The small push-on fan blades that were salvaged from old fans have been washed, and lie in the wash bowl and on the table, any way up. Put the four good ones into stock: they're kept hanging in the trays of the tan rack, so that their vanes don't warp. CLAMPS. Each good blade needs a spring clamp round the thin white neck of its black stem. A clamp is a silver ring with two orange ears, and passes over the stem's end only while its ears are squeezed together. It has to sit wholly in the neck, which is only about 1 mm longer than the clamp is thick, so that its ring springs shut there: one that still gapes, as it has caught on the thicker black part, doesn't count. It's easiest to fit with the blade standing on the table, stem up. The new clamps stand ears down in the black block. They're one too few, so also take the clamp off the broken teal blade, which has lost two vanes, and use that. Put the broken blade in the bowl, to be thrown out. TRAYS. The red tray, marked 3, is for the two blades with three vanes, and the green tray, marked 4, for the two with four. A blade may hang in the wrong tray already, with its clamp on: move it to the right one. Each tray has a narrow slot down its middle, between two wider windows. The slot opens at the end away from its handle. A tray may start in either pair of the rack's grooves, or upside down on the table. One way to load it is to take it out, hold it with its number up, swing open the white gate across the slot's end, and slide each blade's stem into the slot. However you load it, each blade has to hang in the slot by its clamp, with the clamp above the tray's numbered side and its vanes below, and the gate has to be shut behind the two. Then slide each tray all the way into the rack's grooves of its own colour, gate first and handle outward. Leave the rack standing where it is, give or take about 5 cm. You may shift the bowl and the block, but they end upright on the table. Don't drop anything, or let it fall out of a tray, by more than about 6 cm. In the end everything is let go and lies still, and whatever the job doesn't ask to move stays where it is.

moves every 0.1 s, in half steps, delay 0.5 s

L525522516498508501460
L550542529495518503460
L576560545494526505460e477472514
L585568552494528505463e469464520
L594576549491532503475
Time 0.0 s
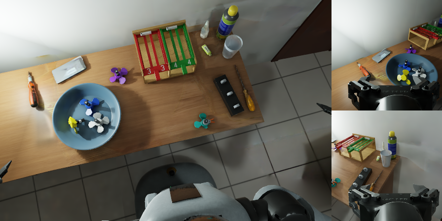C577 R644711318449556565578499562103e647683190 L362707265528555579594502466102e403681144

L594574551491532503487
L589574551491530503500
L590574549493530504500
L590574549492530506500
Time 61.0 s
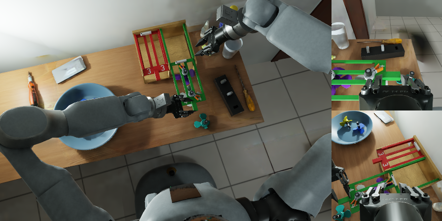C577 R529713361449586508513498599036e615618288 L532750316576563519524500403045e409645272

L499500510
L500500508
L499500504
hold
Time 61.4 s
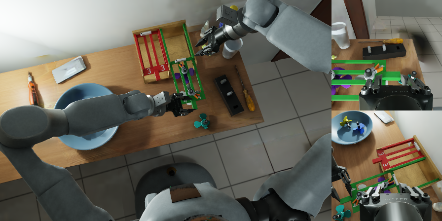C577 R529713361449586508513498599036e615618288 L532751318576563518524500403045e410645272

hold
hold
L496500522
L491500543
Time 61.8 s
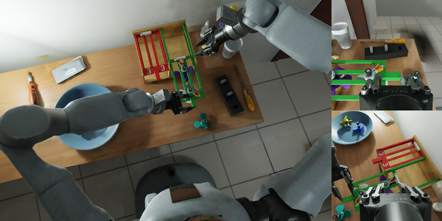C577 R529713361449586508513498599036e615618288 L532751320576563519524500403045e410646273

L483500570
L479500579
L476500587
L478500587
L479500586
L476500587
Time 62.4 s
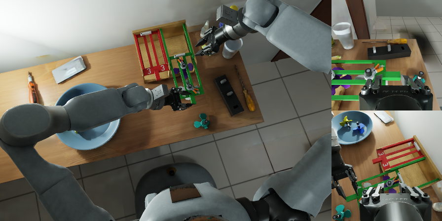C577 R529713361449586508513498599036e615618288 L530751326576563517523499403045e412646274

L478498581
L480498573
L487500552
L490500535
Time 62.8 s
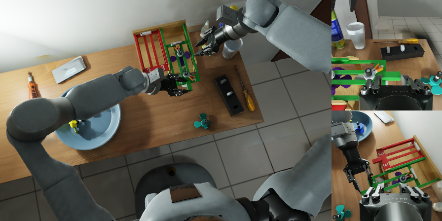C577 R529713361449586508513498599036e615618288 L526751342576563517523499403045e416648277

L494500519
L495498515
L498498508
L499500504
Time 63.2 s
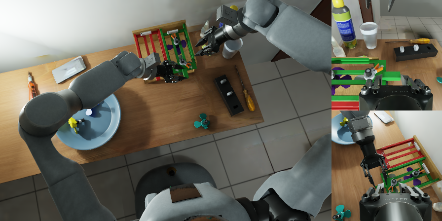C577 R529713361449586508513498599036e615618288 L523751355576563518524499403045e420651280

hold
hold
L499500504
L498500508
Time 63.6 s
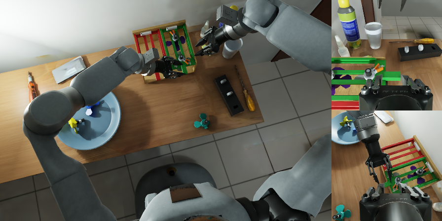C577 R529713361449586508513498599036e615618288 L522750357576563518524499403045e422652281

L498500506500500500520
L499500504500500500520
L499500504500500500518
L501502498500500500506
L501502496
L501502496
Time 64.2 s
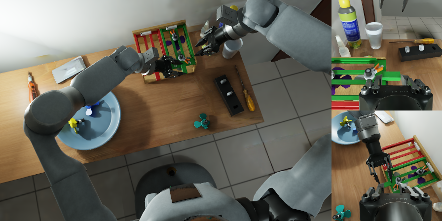C577 R529713361449586508513498599036e615618288 L522751358576563518524499403045e422652281

hold
hold
L487478494
L476452491
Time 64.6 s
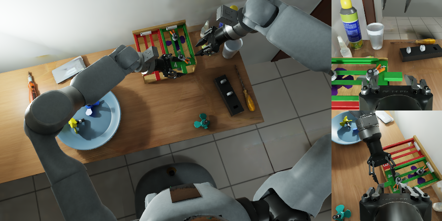C577 R529713361449586508513498599036e615618288 L522750359576562519524500403063e422652281

L449436483500504506460
L432436469498510514460
L405470455496520528469
L391502447496526536488
L381518444494528540500
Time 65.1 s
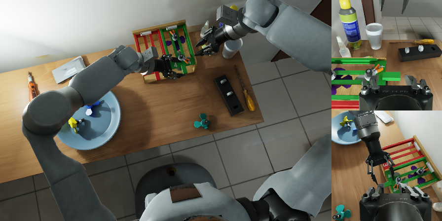C577 R529713361449586508513498599036e615618288 L520746358576563519524499403063e420648279

L378516445494528542500
L380512446494530542500
L383512445494530542500e503466488
L383514445494530540500e500472487
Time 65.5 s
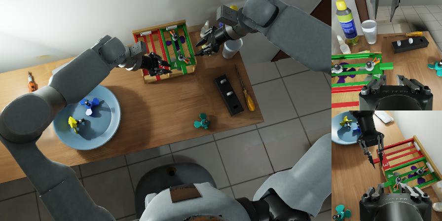C577 R529713361449586508513498599036e615618288 L502739349565575507511500401023e416636274

L385514443493528539500
L382514442492530541500
L384514441494530540500
L382514440494530540500
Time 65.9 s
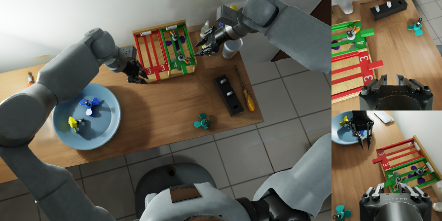C577 R529713361449586508513498599036e615618288 L476743337539592492489495401023e417627272

L383514438492530541500
L385512437492530541500e508480494
L385512437492530541500e504484493
L386514435491530539500
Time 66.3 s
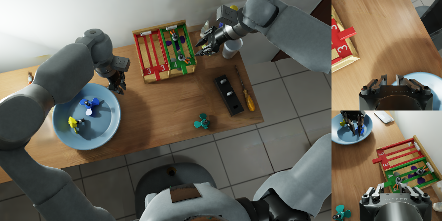C577 R529713361449586508513498599036e615618288 L451746326508598482472485405023e419621270

L383514436490530541500
L405512449492524533500
L429508458495520526500
L463504479499510512500e494502498
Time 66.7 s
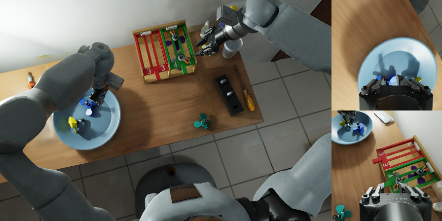C577 R529713361449586508513498599036e615618288 L426748314474594480459470414023e421616268

L493502489e488504497
hold
hold
hold
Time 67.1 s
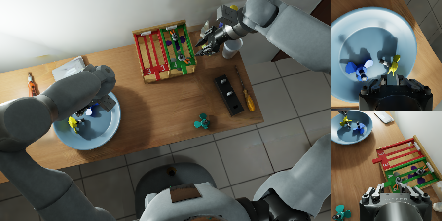C577 R529713361449586508513498599036e615618288 L405750305449584483453456424023e423614268

hold
L494514498
L488530497
L483542495501502502500
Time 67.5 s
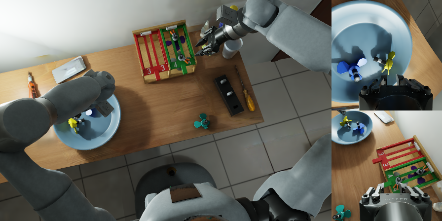C577 R529713361449586508513498599036e615618288 L404751303448584483453455424023e423614268

L478544496
L481536494
L480528496e482524503
L484520499e484518499
L490516497
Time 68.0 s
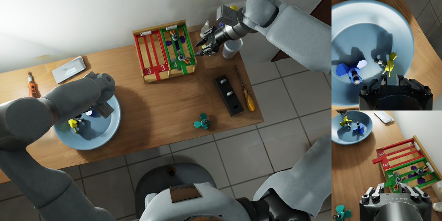C577 R529713361449586508513498599036e615618288 L402756303447583484452455424023e422617270

L495506503502500501477
L498502501502500501477
L498500501500500500487
hold
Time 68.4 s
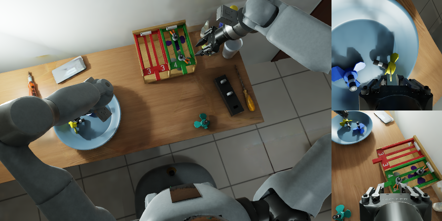C577 R529713361449586508513498599036e615618288 L399762301446583484452454425023e421621271

hold
hold
L498476499
L498450499
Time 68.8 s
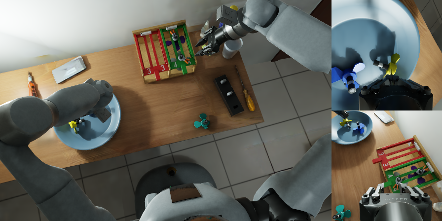C577 R529713361449586508513498599036e615618288 L399763302446583484452455425003e420623271

L499442502
L502448501
L501472498
L501490498
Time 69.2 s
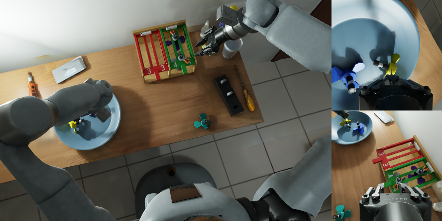C577 R529713361449586508513498599036e615618288 L398762302446583484452454425003e420621270

L501500496
hold
hold
hold
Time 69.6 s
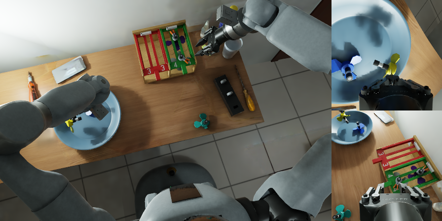C577 R529713361449586508513498599036e615618288 L398752302446583485452455424003e419616267

L521470498508498488498
L543442496514498473498
L571428498525498457498
L594432492530498448498
L603454489531500444498
L606474487532500441498e394548350
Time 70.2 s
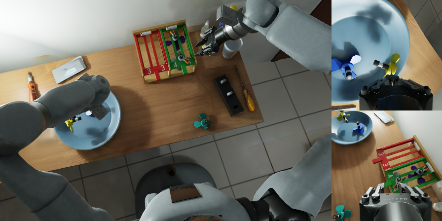C577 R529713361449586508513498599036e615618288 L399750301449585485452457424003e416612260

L605490483532498441498e393586354
L604494487532498443498
L606500486532500443498
L604504487532498441498
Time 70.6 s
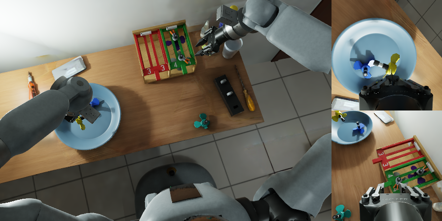C577 R529713361449586508513498599036e615618288 L416737302481598504444493417003e400609235

L606520486532498441498e474610398
L610534489532498441498e497532453
L586568484527498450498
L573598478519498456498
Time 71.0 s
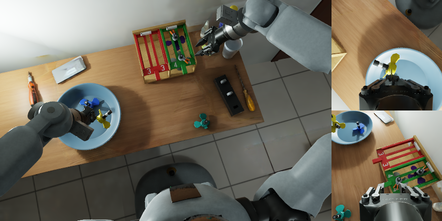C577 R529713361449586508513498599036e615618288 L437736300523594527452535420003e383625208

L554606487515498465498
L536610492512496474498
L513592500506496487498
L499578498
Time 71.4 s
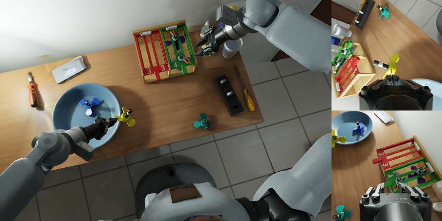C577 R529713361449586508513498599036e615618288 L458743299556568547474569432003e377648192

L493544504
L496526501
L497510503500500500520
L499504502500500500520e504510493
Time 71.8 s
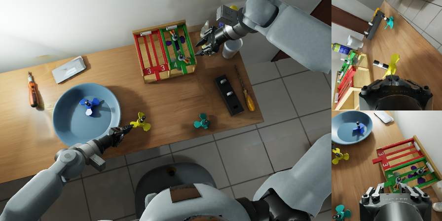C577 R529713361449586508513498599036e615618288 L468763296568551553489578439003e377670189

L498500501499500502515
L498498499500500500505
L500498500
hold
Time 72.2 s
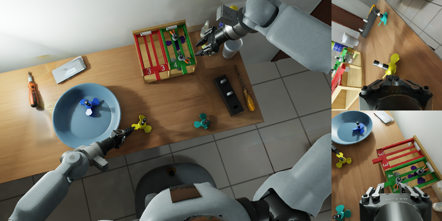C577 R529713361449586508513498599036e615618288 L468769297567551553489578438005e379679188

hold
L491500495
L484498489
L478496483
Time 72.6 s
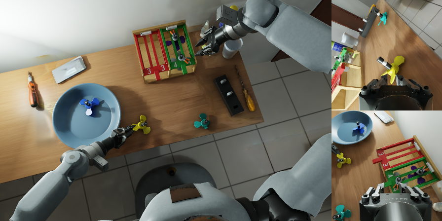C577 R529713361449586508513498599036e615618288 L468769297567551553489578438022e379679187

L475494480
L472478475
L469460472
L476458476
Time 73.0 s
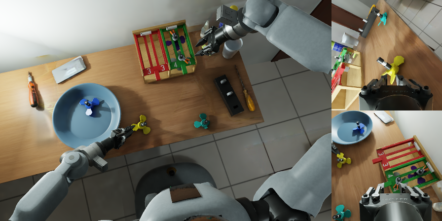C577 R529713361449586508513498599036e615618288 L466769296567551553489578438022e379676188

L485466479
L496484484
L502496492
L503500497
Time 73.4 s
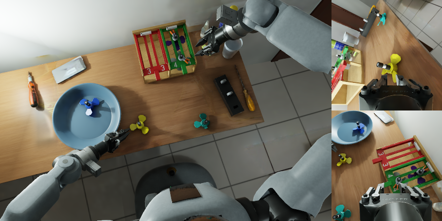C577 R529713361449586508513498599036e615618288 L459765291567551554490578439022e377664190

hold
hold
hold
L473484513490490491514
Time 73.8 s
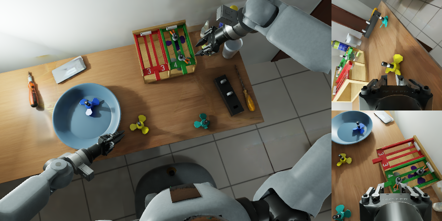C577 R529713361449586508513498599036e615618288 L457761289567551553489578439022e376652194

L448468528478478483514
L416476546469470478510
L405484553464466473500
L394496556464462473500
L393498558464462473500
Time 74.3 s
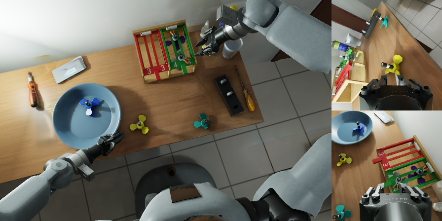C577 R529713361449586508513498599036e615618288 L457759289568550554494576435026e376650194

L396502557463462470500
L393502558465462471500
L391500558465462471500
L391496560463460470500
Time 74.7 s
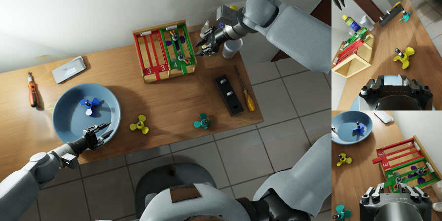C577 R529713361449586508513498599036e615618288 L439755298564552556526554420035e376647195

L408492552471468477500
L427490543480474482500e514594494
L459494525490486491500e509554498
L484494512
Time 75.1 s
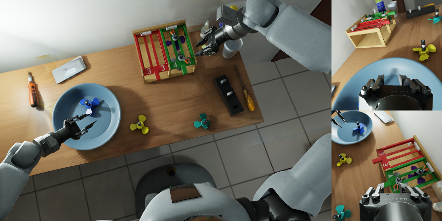C577 R529713361449586508513498599036e615618288 L420757308561554558557521420035e376658192

L495498503
hold
hold
hold
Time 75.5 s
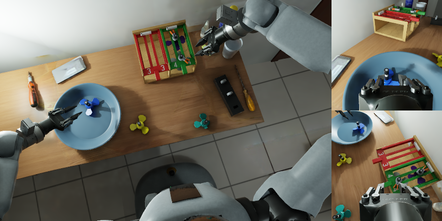C577 R529713361449586508513498599036e615618288 L406756316558556559572499431035e378674189

hold
L508512509
L516522517
L524528524
L523530528
L522524525
L517518522
